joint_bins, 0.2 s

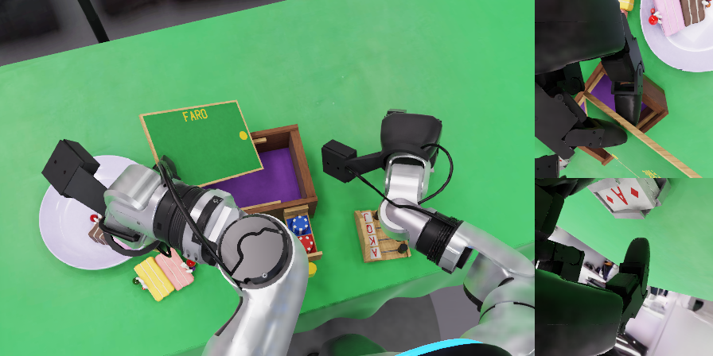R joints -28 -39 47 10 -53 67 11, 329 -268 71, 6 -38 -92, 93 -31 18, 62, tips 11 42 133, 10 116 129, -32 41 64. L joints -106 -19 120 4 108 67 -22, 370 94 196, 68 -70 -23, -19 -47 86, 5, tips 7 -79 119, 7 -91 127, -39 -44 57. Camera 72 59 771, 38 -13 -92, -34 -94 0

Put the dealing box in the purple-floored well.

127 128 129 128 128 128 129 187 128 128 128 128 128 128 128 128 128 142 117 120 104 112 107 106 0 128 128 128 128 128 128 128 128 128
